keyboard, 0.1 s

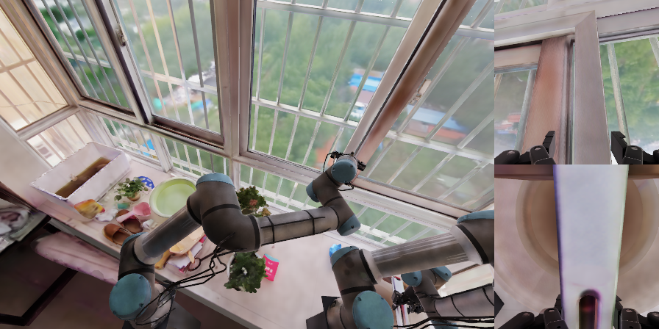R 793 1217 156, -21 92 -34, 91 6 -40, 51. L 487 667 662, 49 50 71, -82 0 57, 64. Camera 1431, 2 74 67, 100 -3 0

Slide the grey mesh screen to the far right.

R> x40 L> d4 s2 x1
